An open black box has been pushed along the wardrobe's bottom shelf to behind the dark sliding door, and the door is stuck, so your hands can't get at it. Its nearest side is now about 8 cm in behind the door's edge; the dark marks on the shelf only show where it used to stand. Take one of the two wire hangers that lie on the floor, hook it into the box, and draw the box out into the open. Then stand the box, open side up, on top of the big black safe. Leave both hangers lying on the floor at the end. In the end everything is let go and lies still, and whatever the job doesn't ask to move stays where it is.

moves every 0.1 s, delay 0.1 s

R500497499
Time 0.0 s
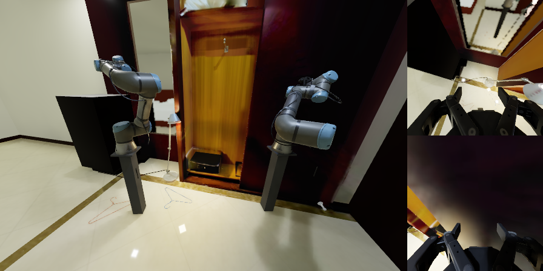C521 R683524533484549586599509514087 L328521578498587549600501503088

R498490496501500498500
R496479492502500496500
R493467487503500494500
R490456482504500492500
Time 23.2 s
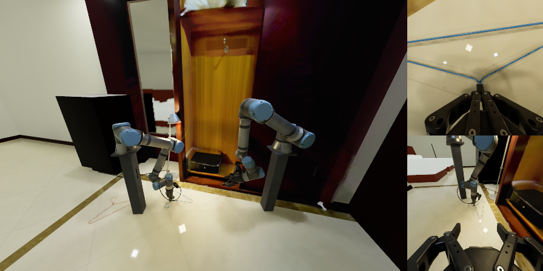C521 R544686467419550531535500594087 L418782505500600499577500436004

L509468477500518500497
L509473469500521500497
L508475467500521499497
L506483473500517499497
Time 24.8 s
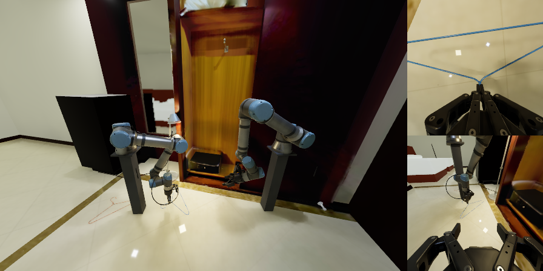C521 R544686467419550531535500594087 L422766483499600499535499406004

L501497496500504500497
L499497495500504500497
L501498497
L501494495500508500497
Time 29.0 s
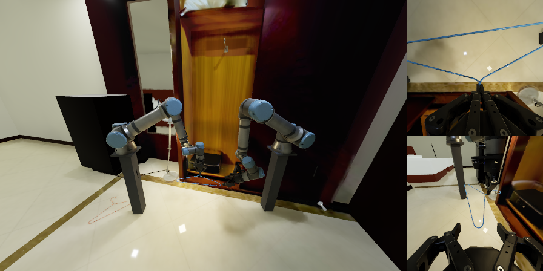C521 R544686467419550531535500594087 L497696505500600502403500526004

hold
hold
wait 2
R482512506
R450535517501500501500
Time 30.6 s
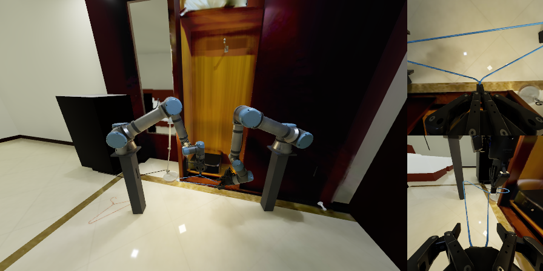C521 R527698473419549531535499594070 L497696505500600502403500526004

R499500500500500500460
R499500500500500500460
R499500500500500500460
R500500501500500500460
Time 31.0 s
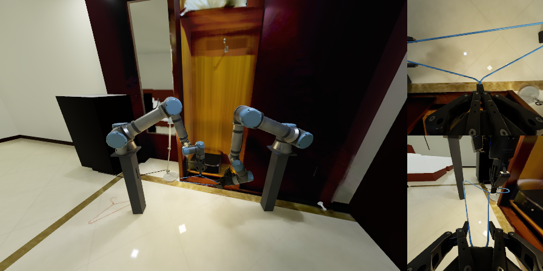C521 R527698473419549531535499594053 L497696505500600502403500526003

R500500501500500500460
R500499500
hold
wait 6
L500498500500500500540
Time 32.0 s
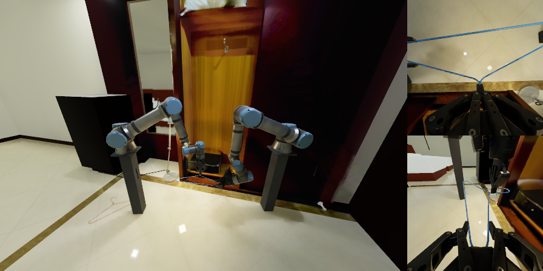C521 R527698473419549531535499594053 L497696505500600502403500526003

L500496500500500500540
L499478499500500500540
L496463497500500500540
L491446491500500500529
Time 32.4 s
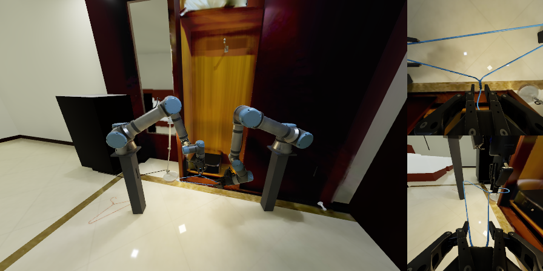C521 R527698473419549531535499594053 L497689505500600502403500526041

L486443485500500500516
L479441478
L476444475
L473446471
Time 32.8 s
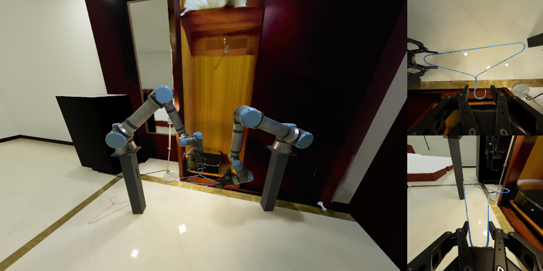C521 R527698473419549531535499594053 L490668497501600502403500526057

L472448470
L470448468
L470449468
L470450467
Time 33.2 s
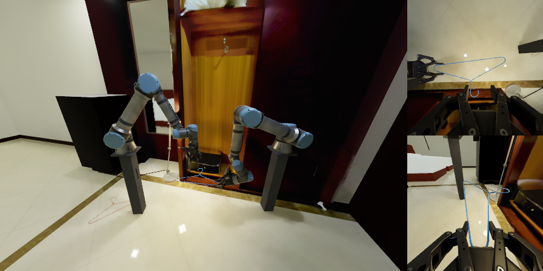C521 R527698473419549531535499594053 L480648486501600502403500526057

L469451468
L473454472
L476458476
L487476486
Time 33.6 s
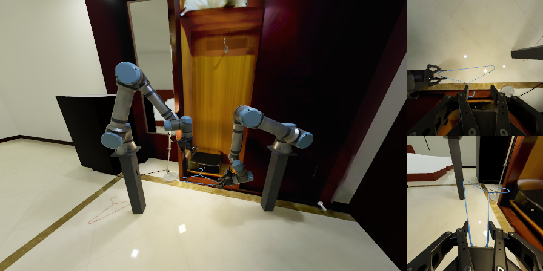C521 R527698473419549531535499594053 L471631475501600502403500526057

L493491494
L499502501
L499501501
L499501501
L499501501
L499501501
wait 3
R500501501
R500501504498502501490
R501502509496505502490
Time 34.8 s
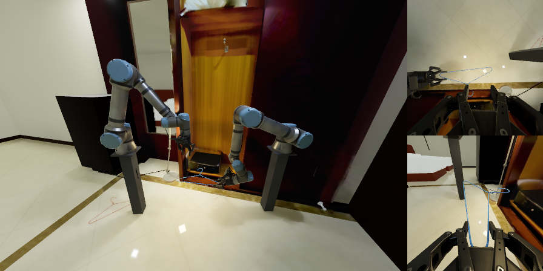C521 R527698473418549531535499594053 L469628474501600502403500526057

R504504515494509502490
R506506519492512502490
R507506523490515503490
R507506526489517505490
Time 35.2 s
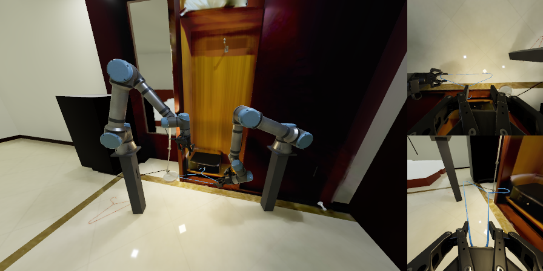C521 R528699479422550537547510588053 L469628474501600502403500526057

R509507529488519506490
R511508531487520506490
R513508534486522507490
R514507536486523509490
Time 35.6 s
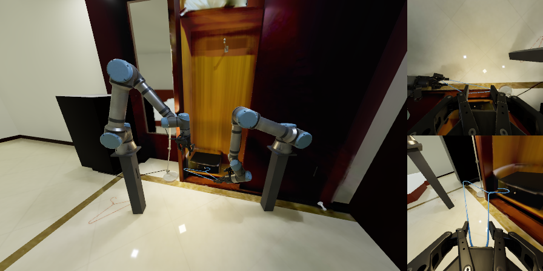C521 R532701490428551548566527570053 L469628474501600502403500526057

R515507537486525511490
R517507537486526512490
R519506537486527513490
R521506537487527514490
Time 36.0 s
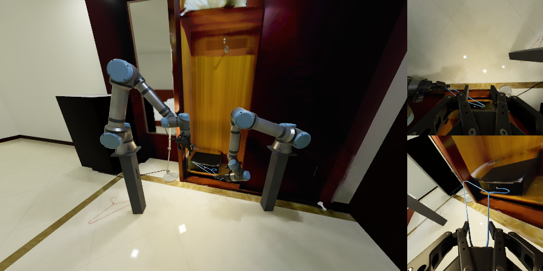C521 R537703504439550561578548539053 L469628474501600502403500526057

R522505537488527515490
R522505536489527515490
R523504534489526516490
R524504533490526517490
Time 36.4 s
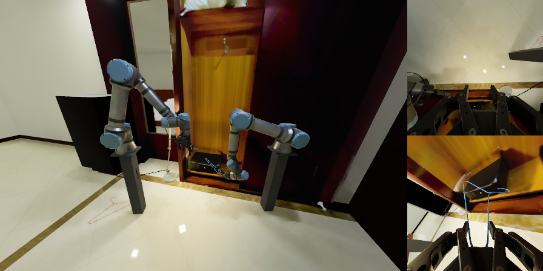C521 R545704517452550572574567504053 L469628474501600502403500526057

R525503531492525518490
R525502529493524517490
R523501527494523517490
R523501525495521517490
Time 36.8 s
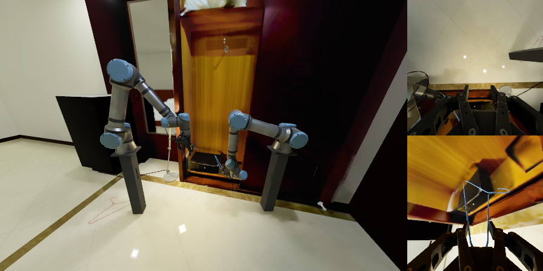C521 R553704527464548580554581476053 L469628474501600502403500526057

R522501523496520516490
R521501520497518515490
R519501518498516513490
R517500515499514512490
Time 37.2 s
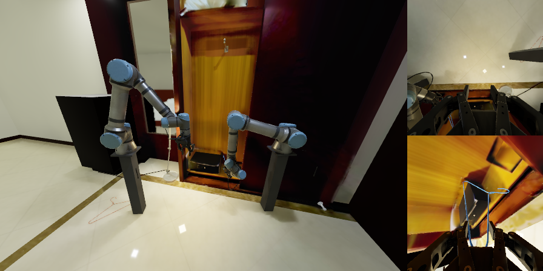C521 R560704535475545586529588463053 L469628474501600502403500526057

R514500513499512510490
R512500510499510508490
R509501507499507506490
R506501504500504503490
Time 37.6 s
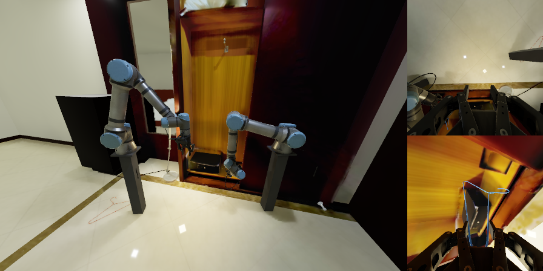C521 R565704539481544588514590459053 L469628474501600502403500526057

R503501502
R502501501
R502501500
R502501500
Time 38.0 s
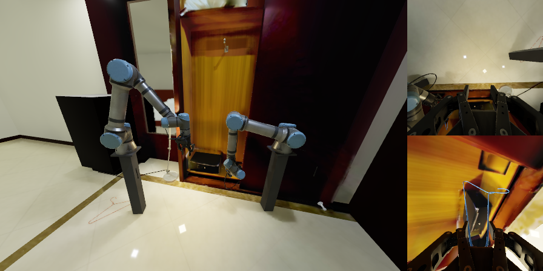C521 R565704539482543588513590459053 L469628474501600502403500526057

R502501500
R502501501
R501501501
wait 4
R501500504501502501490
R504498516504506501490
R511496533508513501490
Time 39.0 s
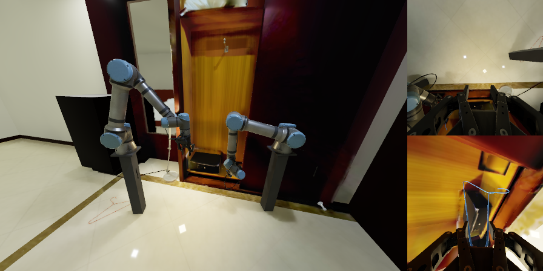C521 R566704541484542589511591460053 L469628474501600502403500526057

R519494549512519500490
R529492558515525500490
R538490561517530500490
R546488559518533500490
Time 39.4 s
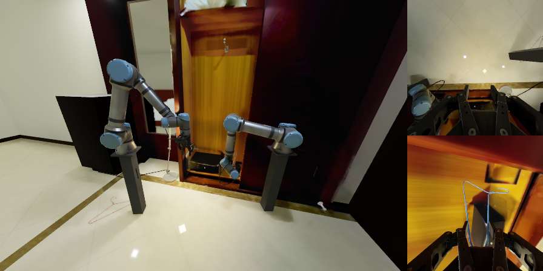C521 R575701561511525596501597475053 L469628474501600502403500526057

R553487553519535499490
R557487544519535497490
R557489533519535496490
R555490523517533496490
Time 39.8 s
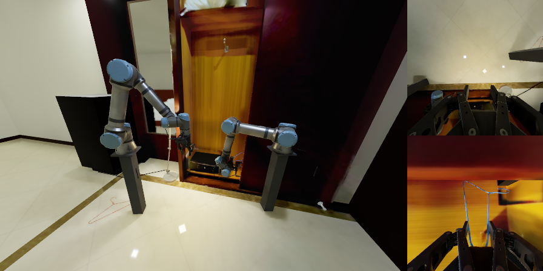C521 R595697578553502585498600499053 L469628474501600502403500526057

R549492514515530497490
R540494507512526497490
R529496502509520497490
R518498500506512498490
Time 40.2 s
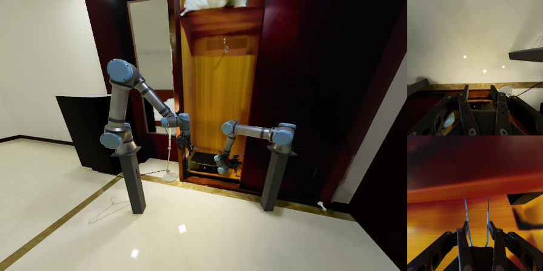C521 R610694582578487561504599516053 L469628474501600502403500526057

R508499499502505499490
R502500500
hold
hold
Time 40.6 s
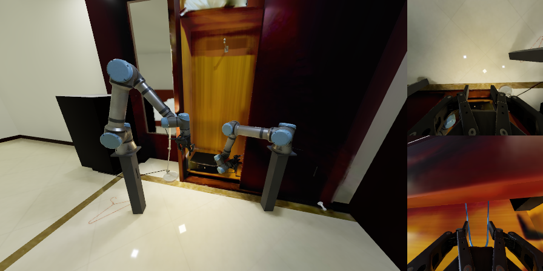C521 R612694581581485557506598517053 L469628474501600502403500526057

hold
R500505500501501503490
R501511500502501505490
R501516500502502506490
R501516500501501506490
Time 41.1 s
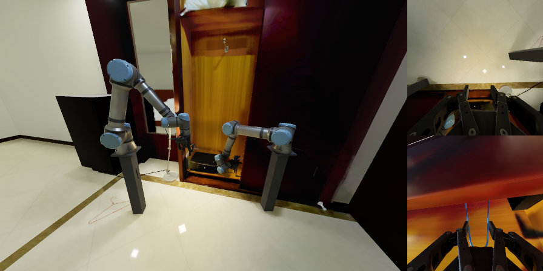C521 R612697582582488556501598520053 L469628474501600502403500526057

R502517499501502506490
R502515499501501506490
R500515500501501504490
R501516499
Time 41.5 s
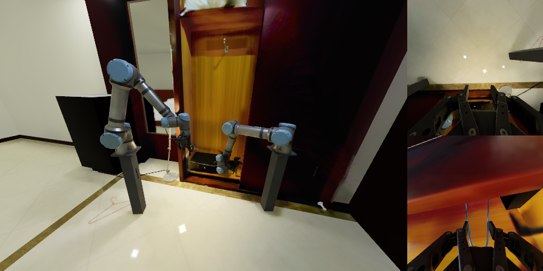C521 R613703581584493555495598521053 L469628474501600502403500526057

R500517500
R501517499
R501517499
R501517499
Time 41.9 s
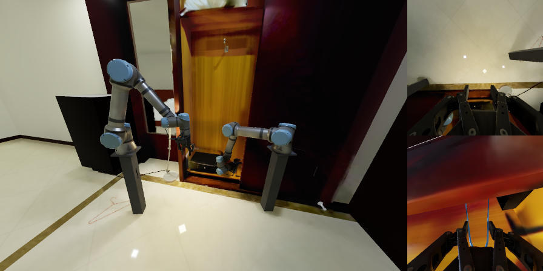C521 R613709581584493555494598521053 L469628474501600502403500526057

R501517499
R500513499
R495506499500500501490
R489500500501499502490
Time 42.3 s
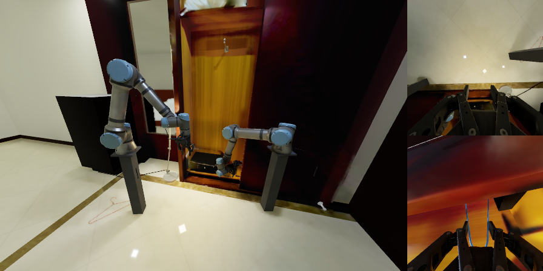C521 R612714581584494554494598521053 L469628474501600502403500526057

R484498500501498502490
R482498500502498502490
R482497500501498503490
R483497500501498503490
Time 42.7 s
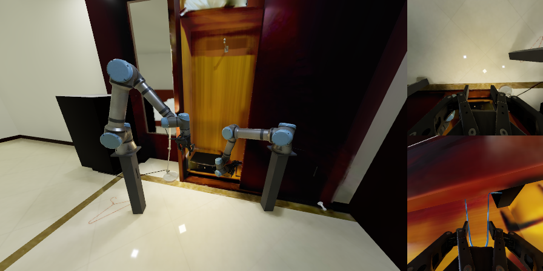C521 R606713581583495556491597523053 L469628474501600502403500526057

R483497500501498503490
R483498500502498502490
R488498501
R488497501501498502490
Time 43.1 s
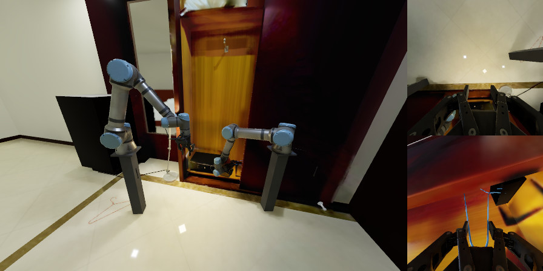C521 R601712581581496558487596524053 L469628474501600502403500526057

R487498499500498502490
R483497499501497503490
R483497499501498503490
R482496500501498503490
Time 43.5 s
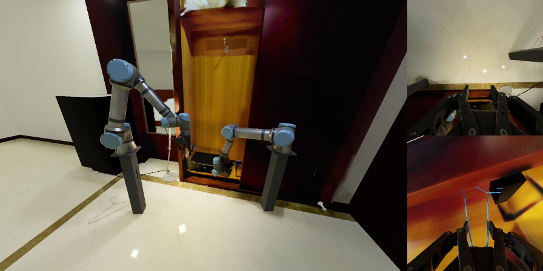C521 R596712581580498560484596524053 L469628474501600502403500526057

R482496500501498503490
R483496500501497503490
R482496500502497503490
R488498500
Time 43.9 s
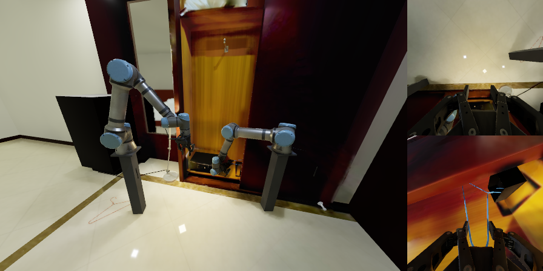C521 R590710581578501562480595524052 L469628474501600502403500526057

R488498499
R488499498500499502490
R484498498501498503490
R484498498501497503490
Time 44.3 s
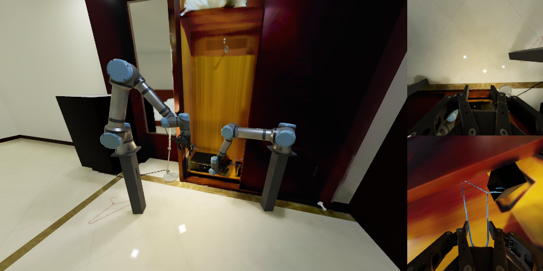C521 R586710581577502563477594525052 L469628474501600502403500526057

R482497499501497503490
R482496499501497503490
R482496499501498503490
R483497499501498502490
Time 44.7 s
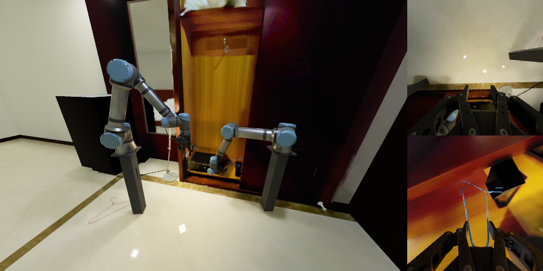C521 R580709580575503566473593526052 L469628474501600502403500526057

R487498500
R487498499501498502490
R486498498501498503490
R482497498501497503490
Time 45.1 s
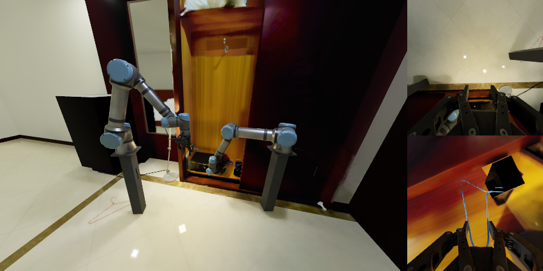C521 R576708580574504568471592526052 L469628474501600502403500526057

R482496499501497503490
R482497499501497503490
R481497498501498503490
R482497498501498503490
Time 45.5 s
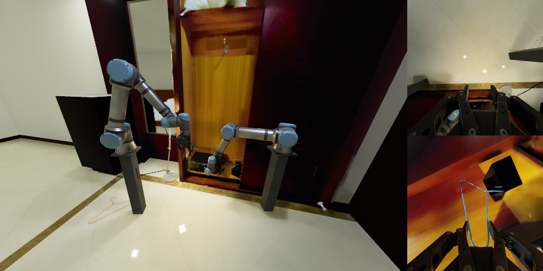C521 R570707579571506570467591526052 L469628474501600502403500526057

R482497498501498503490
R489498499501498502490
R488498499501498502490
R486497498501498502490
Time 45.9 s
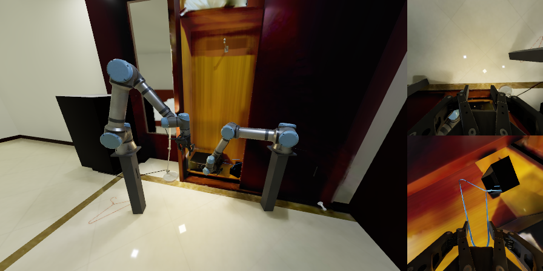C521 R565706579570507571464590526052 L469628474501600502403500526057

R481497497501497503490
R481497497501497503490
R482497498501497503490
R482497498501497503490
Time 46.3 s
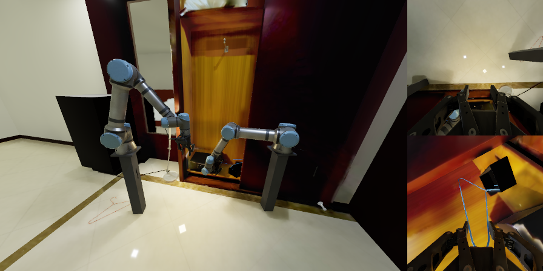C521 R559706578567509574460588526052 L469628474501600502403500526057

R482497498501497503490
R482497497501497503490
R487498498501498502490
R487498498501498503490
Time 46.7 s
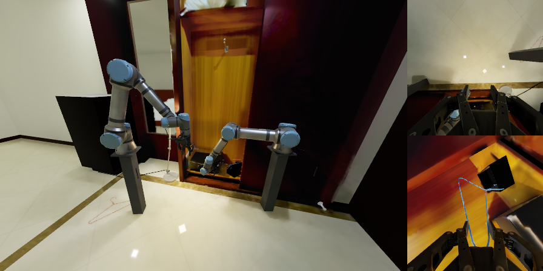C521 R554705577564510576457586525052 L469628474501600502403500526057

R486498498501498503490
R483498497500497503490
R482498497500497503490
R482498497501497503490
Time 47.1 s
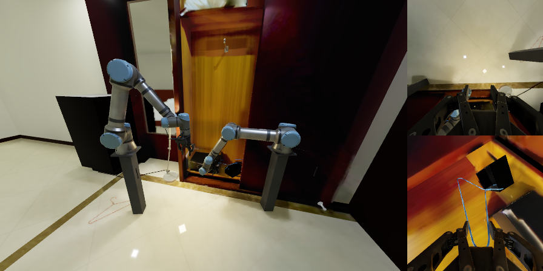C521 R549705576562512578453585524052 L469628474501600502403500526057

R482498496501497503490
R482498497501497503490
R484499496500497502490
R489498498
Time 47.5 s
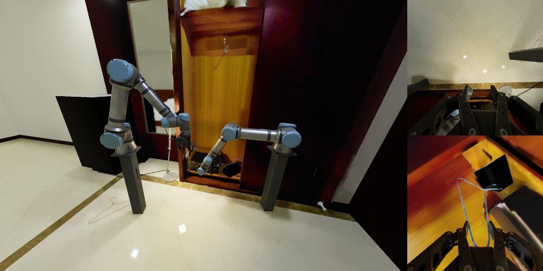C521 R543704575559513580449583524052 L469628474501600502403500526057

R494493498
R498488499
R499470499501500499490
R500457498501500497490
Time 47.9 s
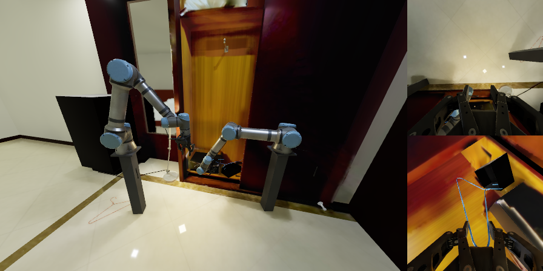C521 R542700574558513580449583523052 L469628474501600502403500526057

R501450496503501490490
R502452494504501485490
R504455493505501482490
R508457491505501482490
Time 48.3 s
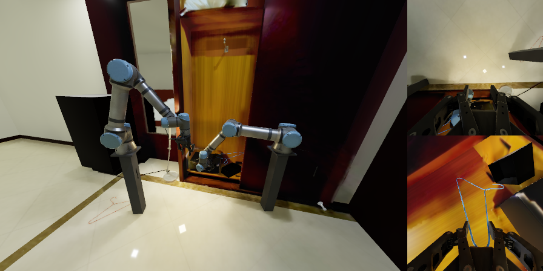C521 R542681573560500580463589528052 L469628474501600502403500526057

R505476494503500489490
R502491497501500495490
R500502499
hold
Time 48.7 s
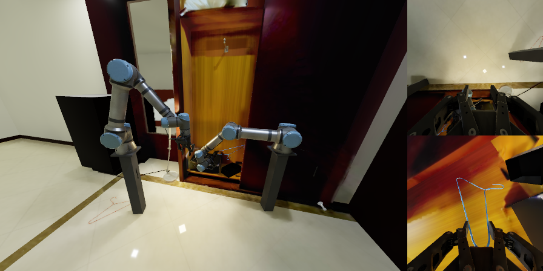C521 R544675572560492579473591530052 L469628474501600502403500526057

hold
hold
R496502495499497499490
R486507481496489495490
R473516460492477490490
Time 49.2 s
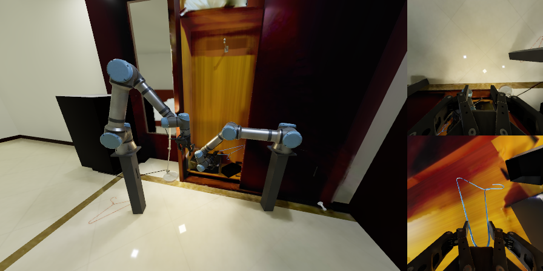C521 R542676570556492582473592527052 L469628474501600502403500526057

R462525437488467485490
R459536416484459481490
R463546397482455478490
R475554384480454476490
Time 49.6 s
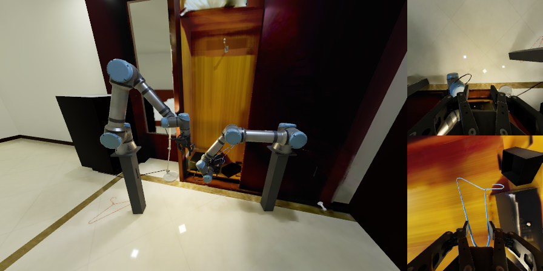C521 R528688541511502599488599499052 L469628474501600502403500526057

R491556378481457475490
R509555383482461475490
R524551397485467477490
R528540421489475481490
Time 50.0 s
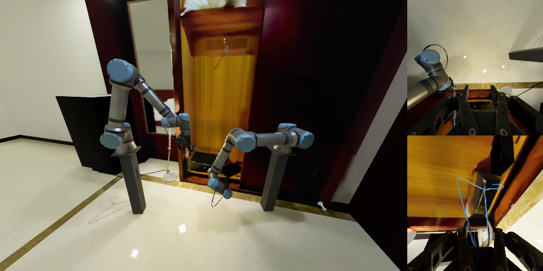C521 R529708499465529589526594480052 L469628474501600502403500526057

R520524450493485488490
R510509478497494494490
R503502495
hold
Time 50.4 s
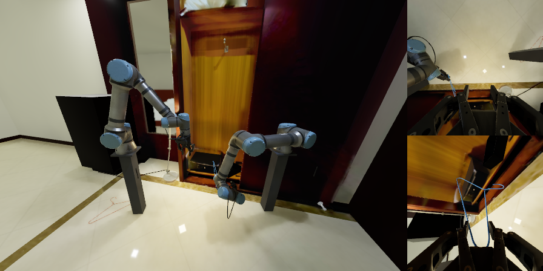C521 R534714486458538582539590478052 L469628474501600502403500526057

hold
hold
R504510495501498497490
R517535482503492486490
R539569465505484472490
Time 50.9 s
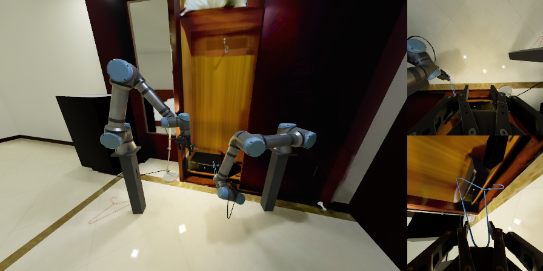C521 R536718484457539582544588481052 L469628474501600502403500526057

R564598454508476459490
R589613455511472452490
R564574473508481467490
R575571483509481467490
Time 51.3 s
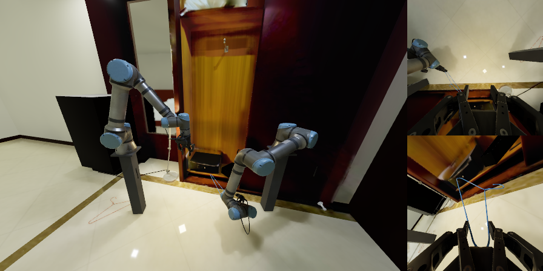C521 R562754469458553574584554509052 L469628474501600502403500526057

R588572491511479463490
R615587496515474454490
R596562508513480463490
R564537510508487477490
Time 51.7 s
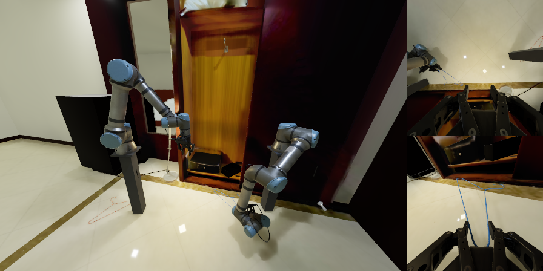C521 R595779468466560572592507538052 L469628474501600502403500526057

R529515506503494490490
R507504502
hold
hold
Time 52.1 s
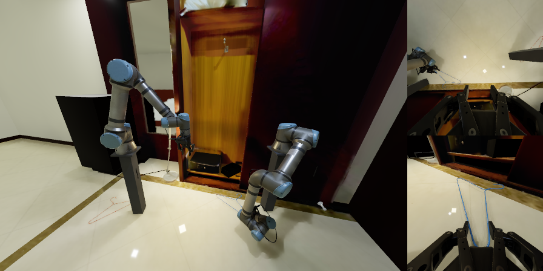C521 R602783469467561572590498543052 L469628474501600502403500526057

hold
R500500500500500500525
R500500500500500500525
R500500500500500500525
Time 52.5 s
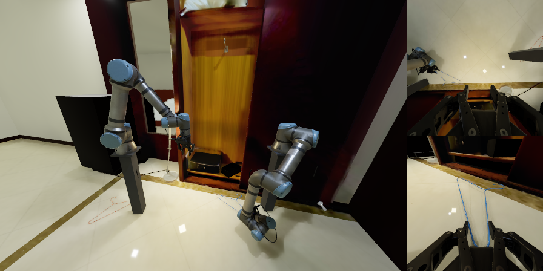C521 R602783469467561572590498543059 L469628474501600502403500526057

R500500500500500500518
R500500500500500500506
hold
hold
